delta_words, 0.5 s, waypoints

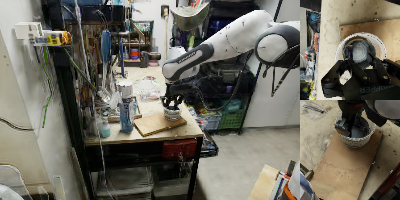R 123 504 892, 0 100 0, -93 0 -36, 46. Camera 561, 0 44 90, 100 -1 0

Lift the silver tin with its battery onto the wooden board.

R right 3 up 1 near 4 tipaway 0
